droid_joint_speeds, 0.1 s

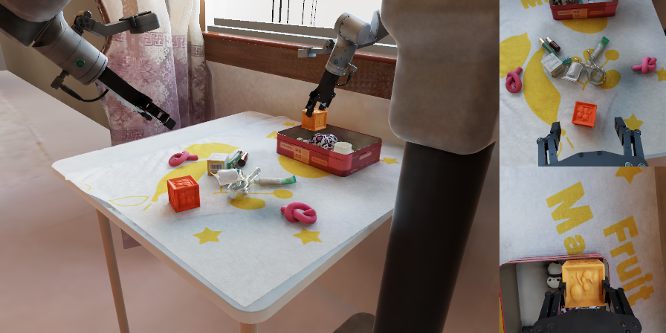R joints 53 55 -75 -104 122 31 -61, 454 -218 105, 39 1 -92, -1 -100 -2, 46. L joints -69 76 85 -78 -42 -9 -78, 383 327 199, 1 -71 -71, -100 -2 1, 72. Camera -225 623 384, 70 -60 -40, -65 -76 0

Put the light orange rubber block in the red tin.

[-0.05, -0.06, -0.03, 0.11, -0.14, -0.04, 0.12, 0.52, 0.00, 0.00, 0.00, 0.00, 0.00, 0.00, 0.00, 0.00]
